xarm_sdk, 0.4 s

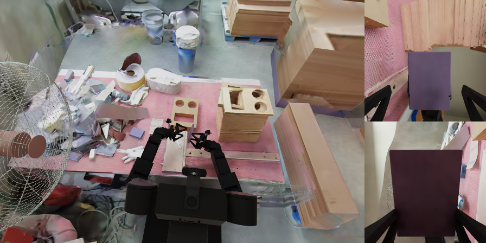R 480 11 151, 29 94 18, 2 18 -98, 71. L 507 67 158, 29 -94 -20, -3 -22 98, 98. Camera -183 37 1282, 57 3 -82, 10 -99 3
right.set_servo_cartesian([479.9, 11.5, 151.0, -79.9, 1.8, -17.0])
right.set_gripper_position(606)
left.set_servo_cartesian([506.8, 67.4, 158.3, 101.7, -5.4, 16.1])
left.set_gripper_position(837)

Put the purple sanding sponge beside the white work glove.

right.set_gripper_position(543)
left.set_servo_cartesian([510.6, 62.2, 159.6, 99.6, -3.8, 16.6])
left.set_gripper_position(850)
